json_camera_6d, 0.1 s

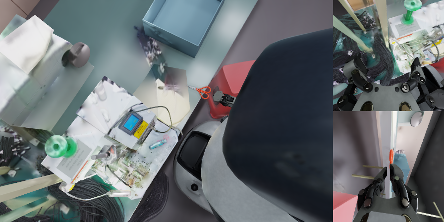R 256 -77 1005, -92 -33 21, -13 -23 -96, 7. L -303 358 547, -50 -54 68, 80 -59 12, 121. Camera 975, 0 -18 -98
{"right": {"position": [0.256, -0.077, 1.005], "rotation": [-0.371, 0.913, -0.170, -0.134, -0.234, -0.963], "gripper": 0.007}, "left": {"position": [-0.303, 0.358, 0.547], "rotation": [-0.336, -0.605, -0.722, 0.800, -0.588, 0.120], "gripper": 0.121}}

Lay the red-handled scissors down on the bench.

{"right": {"position": [0.241, -0.085, 1.004], "rotation": [-0.373, 0.912, -0.169, -0.125, -0.229, -0.965], "gripper": 0.004}, "left": {"position": [-0.303, 0.358, 0.547], "rotation": [-0.336, -0.605, -0.722, 0.800, -0.588, 0.120], "gripper": 0.121}}
